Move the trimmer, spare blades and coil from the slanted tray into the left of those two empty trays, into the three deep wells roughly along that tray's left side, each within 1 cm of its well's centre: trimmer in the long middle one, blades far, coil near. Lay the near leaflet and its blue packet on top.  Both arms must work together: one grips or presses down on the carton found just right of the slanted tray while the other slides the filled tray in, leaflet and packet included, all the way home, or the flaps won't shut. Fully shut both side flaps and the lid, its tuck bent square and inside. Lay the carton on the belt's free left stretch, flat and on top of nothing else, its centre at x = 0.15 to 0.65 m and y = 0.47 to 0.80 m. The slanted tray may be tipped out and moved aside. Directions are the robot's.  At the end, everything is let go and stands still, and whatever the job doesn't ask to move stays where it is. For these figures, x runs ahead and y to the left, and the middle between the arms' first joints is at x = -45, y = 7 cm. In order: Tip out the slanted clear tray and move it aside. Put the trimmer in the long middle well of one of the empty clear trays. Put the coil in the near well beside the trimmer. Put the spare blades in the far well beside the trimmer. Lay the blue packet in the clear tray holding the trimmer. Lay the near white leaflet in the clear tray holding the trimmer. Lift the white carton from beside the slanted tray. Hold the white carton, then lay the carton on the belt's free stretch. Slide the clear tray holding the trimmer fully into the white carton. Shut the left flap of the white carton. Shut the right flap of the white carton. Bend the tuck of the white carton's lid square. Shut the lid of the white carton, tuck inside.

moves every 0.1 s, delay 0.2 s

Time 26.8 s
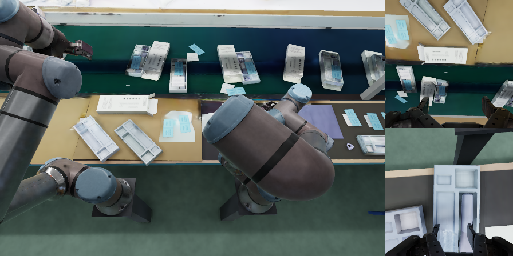C561 R606723371500600500400500506050 L406629393499586550400501496088

R625499482
R627501481
R627502481
R628502481
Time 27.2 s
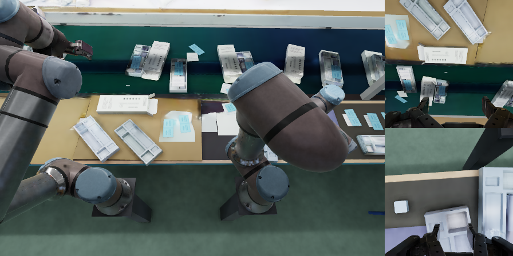C561 R635722368499600500400499506050 L406629393499586550400501496088

R628502481
R628502481
R622504482
R616506483
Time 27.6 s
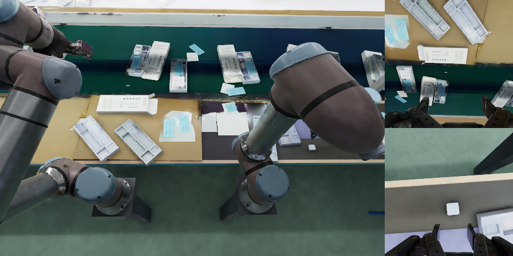C561 R665721365500600500400500506050 L406629393499586550400501496088

R602509485
R589511487
R570511489
R554511492
